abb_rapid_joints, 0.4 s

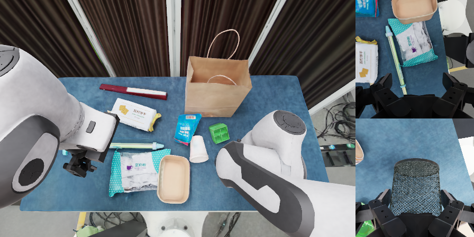R joints 10 5 3 -148 11 146 65, 404 -144 84, -13 9 -99, -95 28 15, 82. L joints -1 -39 0 -155 0 113 45, 326 250 295, -3 0 -100, -100 1 3, 85. Camera 248 25 776, 39 8 -92, 20 -98 0
T_ROB_R: MoveAbsJ [9.9,5.4,2.9,-147.6,11.3,146.0,64.7], vmax, fine, tool0;
T_ROB_R: g_MoveTo 81.5;
T_ROB_L: MoveAbsJ [-0.6,-39.5,0.2,-154.6,0.4,113.4,45.3], vmax, fine, tool0;
T_ROB_L: g_MoveTo 84.9;

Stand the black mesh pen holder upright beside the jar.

T_ROB_R: MoveAbsJ [4.6,1.0,1.0,-154.7,55.7,149.9,17.0], vmax, fine, tool0;
T_ROB_R: g_MoveTo 41.6;
